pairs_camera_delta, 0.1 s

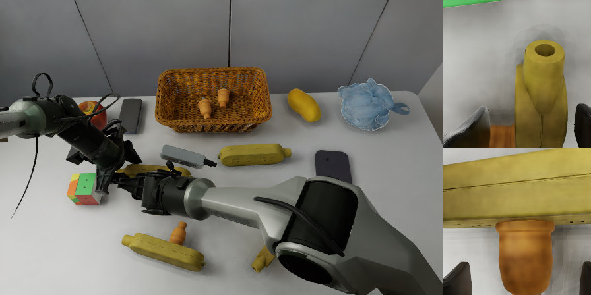R -140 93 703, -21 10 97, 96 22 18, 56. L -212 60 729, 38 54 75, 7 -83 55, 55. Camera 687, 0 -55 -83

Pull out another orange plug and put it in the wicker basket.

R: position x=-3 y=+3 z=+19 rotation rx=+0.1 ry=-0.1 rz=+0.1 grip=+1 | L: position x=+8 y=+10 z=+19 rotation rx=+0.2 ry=+0.5 rz=+0.5 grip=+1
